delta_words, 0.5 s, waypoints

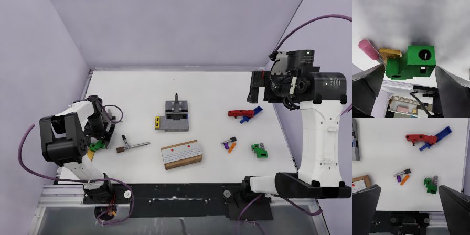R 317 511 388, 0 78 63, 100 -1 1, 90. L -380 827 335, -16 97 -17, 99 15 -9, 83. Camera 853, 1 86 51, 100 -1 0

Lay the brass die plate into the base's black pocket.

R down 1 tipaway 0 L near 1 tipaway 0 close 59
